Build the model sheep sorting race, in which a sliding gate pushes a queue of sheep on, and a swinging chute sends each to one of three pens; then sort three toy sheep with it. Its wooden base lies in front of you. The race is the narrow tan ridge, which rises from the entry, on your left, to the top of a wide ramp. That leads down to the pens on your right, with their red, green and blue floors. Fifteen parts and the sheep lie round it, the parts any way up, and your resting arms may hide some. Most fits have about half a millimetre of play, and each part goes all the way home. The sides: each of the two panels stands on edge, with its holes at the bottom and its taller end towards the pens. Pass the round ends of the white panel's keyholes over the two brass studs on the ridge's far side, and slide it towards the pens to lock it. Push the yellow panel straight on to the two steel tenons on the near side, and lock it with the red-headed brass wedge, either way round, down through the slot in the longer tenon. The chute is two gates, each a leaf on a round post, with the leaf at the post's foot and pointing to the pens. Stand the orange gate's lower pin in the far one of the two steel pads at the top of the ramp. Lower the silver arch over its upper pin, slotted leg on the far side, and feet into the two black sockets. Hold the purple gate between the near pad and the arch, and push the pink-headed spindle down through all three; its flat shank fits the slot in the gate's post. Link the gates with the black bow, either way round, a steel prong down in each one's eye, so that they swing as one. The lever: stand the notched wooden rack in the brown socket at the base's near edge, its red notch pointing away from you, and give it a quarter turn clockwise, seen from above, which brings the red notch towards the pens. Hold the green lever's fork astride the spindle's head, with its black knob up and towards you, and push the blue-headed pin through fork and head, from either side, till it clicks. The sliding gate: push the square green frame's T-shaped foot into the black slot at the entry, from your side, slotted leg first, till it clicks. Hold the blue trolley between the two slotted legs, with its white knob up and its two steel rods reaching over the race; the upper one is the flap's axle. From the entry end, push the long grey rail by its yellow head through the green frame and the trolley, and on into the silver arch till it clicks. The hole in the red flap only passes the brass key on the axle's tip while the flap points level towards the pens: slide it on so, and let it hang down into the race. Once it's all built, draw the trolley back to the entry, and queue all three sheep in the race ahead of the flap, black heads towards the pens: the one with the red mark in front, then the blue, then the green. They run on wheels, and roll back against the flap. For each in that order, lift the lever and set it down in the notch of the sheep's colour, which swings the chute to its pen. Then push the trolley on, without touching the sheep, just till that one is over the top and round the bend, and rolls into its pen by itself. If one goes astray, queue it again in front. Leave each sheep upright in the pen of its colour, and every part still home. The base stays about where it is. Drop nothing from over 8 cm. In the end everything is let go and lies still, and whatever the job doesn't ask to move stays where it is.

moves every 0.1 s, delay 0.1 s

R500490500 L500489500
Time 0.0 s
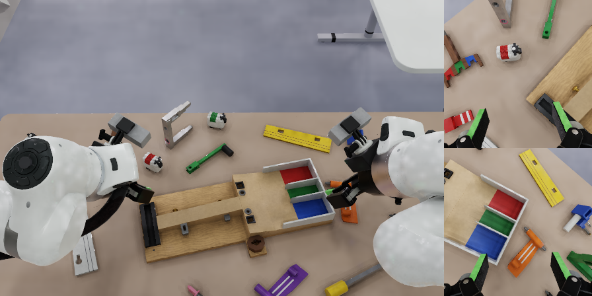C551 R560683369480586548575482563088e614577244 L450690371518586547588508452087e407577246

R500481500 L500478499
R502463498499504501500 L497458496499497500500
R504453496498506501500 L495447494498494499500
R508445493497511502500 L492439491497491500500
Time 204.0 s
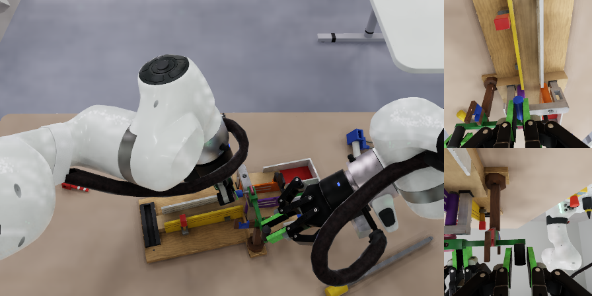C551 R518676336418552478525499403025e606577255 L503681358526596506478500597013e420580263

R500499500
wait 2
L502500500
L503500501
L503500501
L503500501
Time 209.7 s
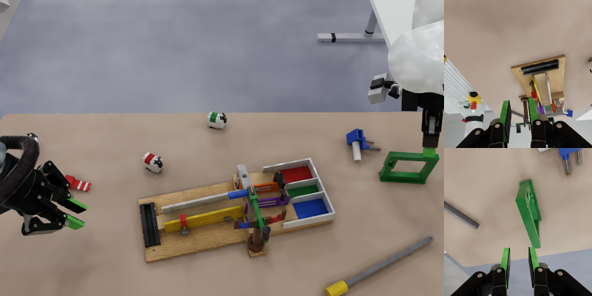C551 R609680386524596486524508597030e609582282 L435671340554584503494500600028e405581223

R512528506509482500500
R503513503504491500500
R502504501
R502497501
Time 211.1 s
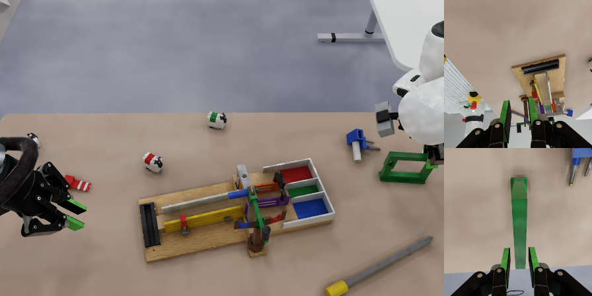C551 R613691387525597498507500600030e610581279 L435671340554584504494500600028e405581223

R506518502
R504513502
R503509501
R502505500
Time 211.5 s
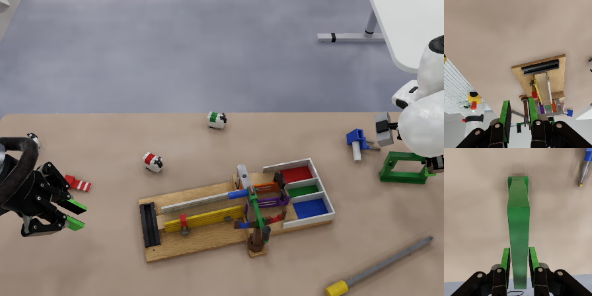C551 R615698387526597498507500600030e611582281 L435671340554584504494500600028e405581223

R502503501
R501502501501501499470
R501501501501501499470
R500501501500500500473
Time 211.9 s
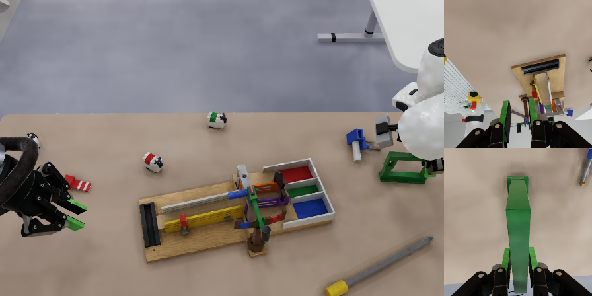C551 R615699387526597498508500600017e611582282 L435671340554584503494500600028e405581223

R500500501500500500483
R500500501500500500485
R500500501500500500485
R500500501500500500485
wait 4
R500493500
R500486500
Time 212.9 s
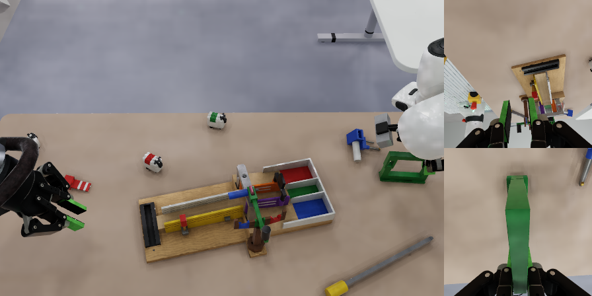C551 R615699388526597498508500600015e611582281 L435671340554584503494500600028e405581223

R500474499
R499467498
R499479498
R499494499
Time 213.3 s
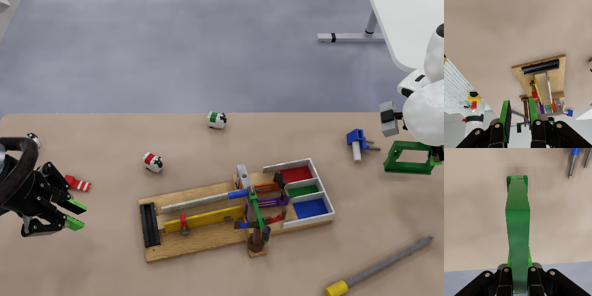C551 R615689388526597498508499600015e611581278 L435671340554584503494500600028e405581223

R500505500
hold
R501498500
hold
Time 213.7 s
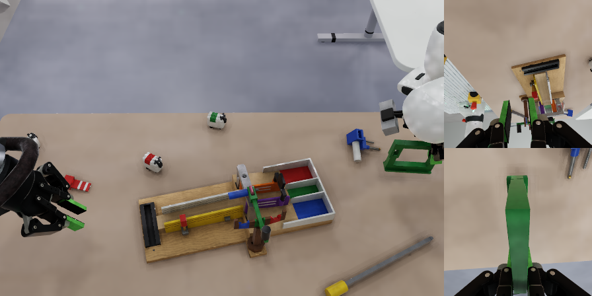C551 R615689388526597498508500600015e610581278 L435671340554584503494500600028e405581223

hold
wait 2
R499488499
R498476498
R486459493
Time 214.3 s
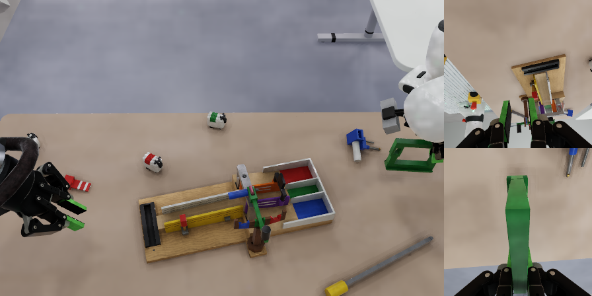C551 R615684387526596499508499600015e610580275 L435671340554584503494500600028e405581223

R475453488
R462455482
R458461479
R452470477500506500490
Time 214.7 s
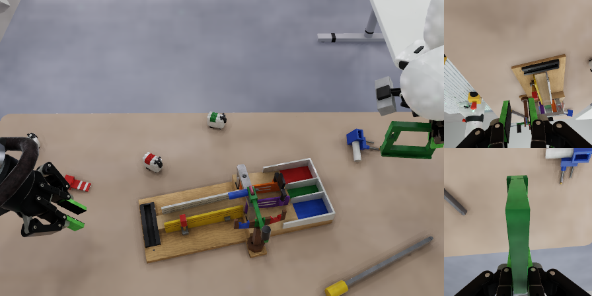C551 R604667382526597499508499600015e609578268 L435671340554584503494500600028e405581223

R449474476500512500490
R446479475499515500490
R446482475499516501490
R445486474499516501490
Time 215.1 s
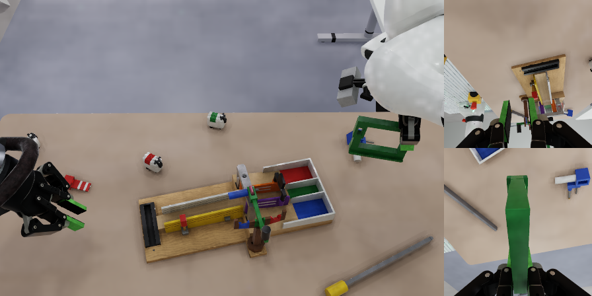C551 R579656370525597494528499596015e606578264 L435671340554584503494500600028e405581223

R444489474499517500490
R443492474499518500490
R443493475500519500490
R444496474500519501490
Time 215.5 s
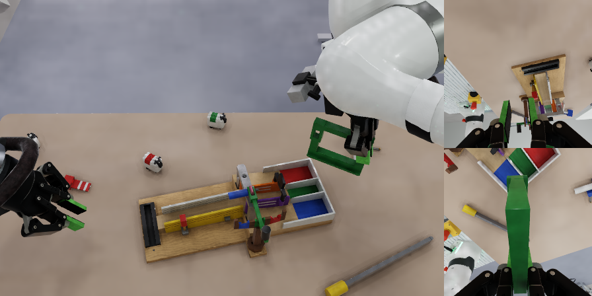C551 R556652358523597487553499585015e602578266 L435671340554584503494500600028e405581223

R442498473499518501490
R442501474499519500490
R443502475499519500490
R443504474499518500490
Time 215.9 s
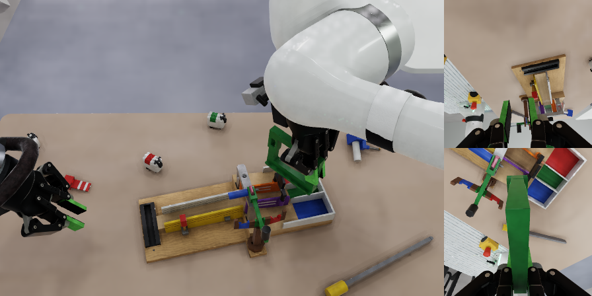C551 R532652347518597481575499567015e598580270 L435671340554584503494500600028e405581223

R443505473499518501490
R443509474499518501490
R443512475500518501490
R444516475500517500490
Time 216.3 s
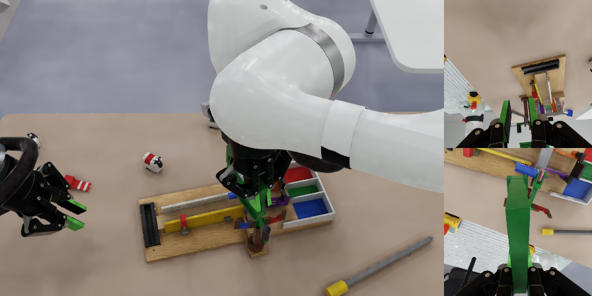C551 R511655337512597477588500547015e593582275 L435671340554584503494500600028e405581223

R443518475500516500490
R445523476499513500490
R447526478499512501490
R452533480500507500490
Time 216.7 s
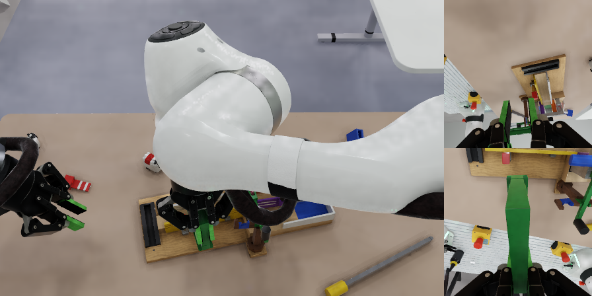C551 R486665324506596474597500524015e584588281 L435671340554584503494500600028e405581223

R455538482
R463548485
R470553490
R486547498
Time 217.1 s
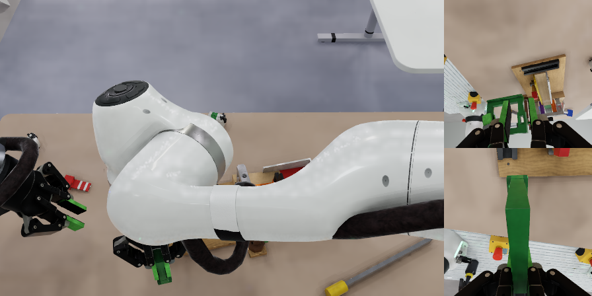C551 R471681318507596474597499523015e575594286 L435671340554584503494500600028e405581223

R494537501
R499522503
R498514501
R498506500
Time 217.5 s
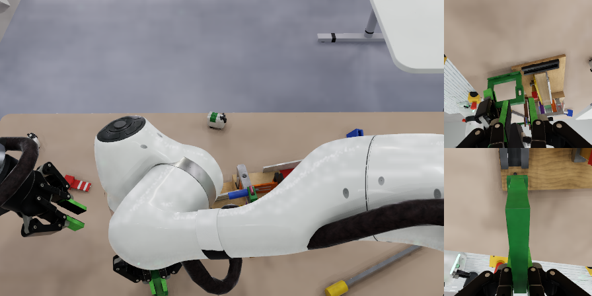C551 R469695318506596474597500522015e572598289 L435671340554584503494500600028e405581223

R499502500
hold
hold
R499500503
R499501505
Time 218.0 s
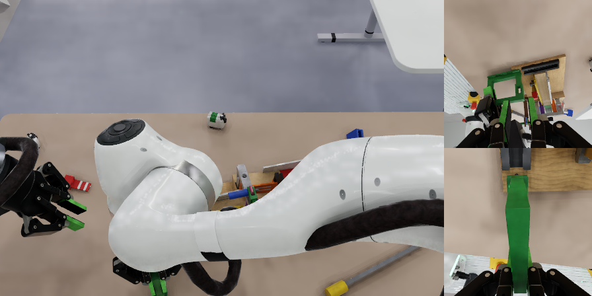C551 R469696318506596474597500522015e571599290 L435671340554584503494500600028e405581223

R498501505
R498502504
R498501503
R499501504
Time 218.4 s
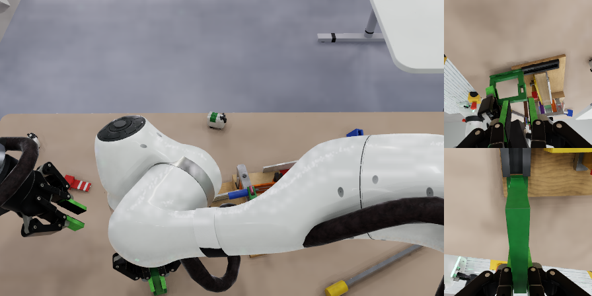C551 R468696320506596474597500522015e571600290 L435671340554584503494500600028e405581223

R499501505
R499501505
R499501503
hold
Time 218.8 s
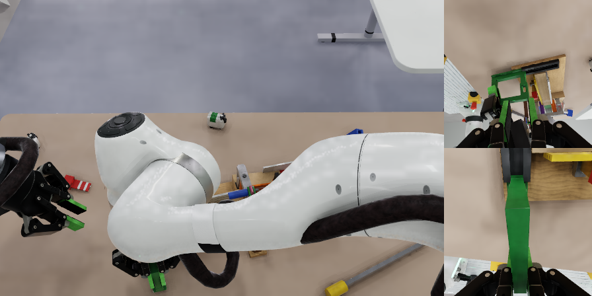C551 R468696321506596474597500522015e571600291 L435671340554584503494500600028e405581223

hold
hold
R499501501
R499501503
R499500504
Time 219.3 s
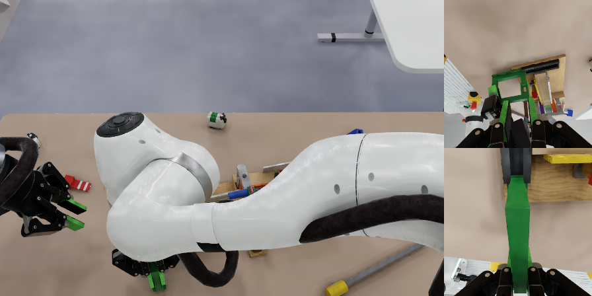C551 R468696321506596474597500523015e570601291 L435671340554584503494500600028e405581223

R499500504
R499500503
R499501503
R499501503
